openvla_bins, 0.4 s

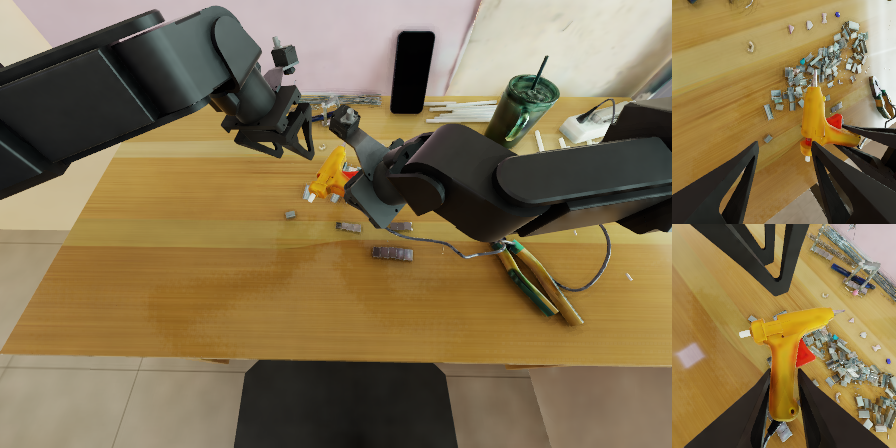R 32 -48 413, -41 3 91, 64 -70 31, 30. L -67 -113 422, 38 42 82, 86 17 -49, 60. Base. Camera 431, 0 -50 -86

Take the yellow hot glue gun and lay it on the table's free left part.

114 127 130 128 128 127 0 134 126 129 128 128 127 152 128 128 128
